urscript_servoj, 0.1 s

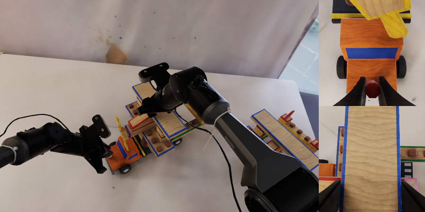R joints 40 113 -106 5 59 -2, 393 22 222, 36 34 -87, 63 -78 -5, 63. L joints -10 84 -37 -44 32 77, 278 171 99, 31 -39 -87, -79 -62 0, 14. Camera 2 -36 733, 60 8 -79, 13 -99 0
servoj([0.6989, 1.9654, -1.8474, 0.0861, 1.0228, -0.0347]) # right
rq_move(94) # right
servoj([-0.1673, 1.4585, -0.6524, -0.7659, 0.5559, 1.3393]) # left
rq_move(219) # left

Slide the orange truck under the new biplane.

servoj([0.7336, 1.9598, -1.8011, 0.0688, 0.9715, 0.0118]) # right
rq_move(197) # right
servoj([-0.1249, 1.4234, -0.6151, -0.7730, 0.5805, 1.3841]) # left
rq_move(255) # left
